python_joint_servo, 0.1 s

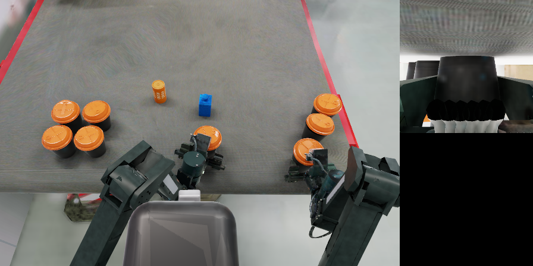R joints -23 131 34 78 -27 -9, 424 -346 29, 93 11 -35, -11 99 0, 67. L joints -39 140 61 60 -17 -4, 467 -28 27, 89 -30 -35, 33 95 0, 67. Camera -17 -1 842, 55 0 -84, 2 -100 2
right.servo_j([-0.410, 2.292, 0.593, 1.363, -0.475, -0.153])
right.gripper.move(0.067)
left.servo_j([-0.682, 2.447, 1.058, 1.039, -0.292, -0.063])
left.gripper.move(0.067)

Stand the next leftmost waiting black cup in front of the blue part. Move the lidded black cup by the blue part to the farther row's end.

right.servo_j([-0.412, 2.287, 0.590, 1.354, -0.479, -0.151])
right.gripper.move(0.056)
left.servo_j([-0.680, 2.445, 1.059, 1.031, -0.292, -0.066])
left.gripper.move(0.055)
